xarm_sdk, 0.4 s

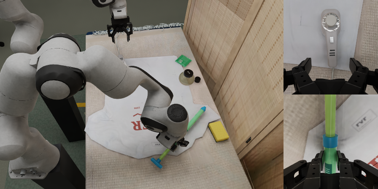R 625 -293 49, 16 11 -98, -60 80 -1, 23. L 449 288 214, 0 -19 -98, -100 -2 1, 70. Camera 371 -687 995, 12 59 -80, 98 -19 1
right.set_servo_cartesian([624.9, -292.6, 49.5, -179.5, 11.1, -142.8])
right.set_gripper_position(230)
left.set_servo_cartesian([449.0, 287.6, 213.7, 179.6, -11.1, -88.9])
left.set_gripper_position(701)

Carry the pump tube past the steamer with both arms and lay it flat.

right.set_servo_cartesian([610.5, -256.1, 106.9, -179.9, 10.0, -135.7])
right.set_gripper_position(0)
left.set_servo_cartesian([449.0, 287.5, 213.5, 179.5, -11.0, -88.8])
left.set_gripper_position(697)
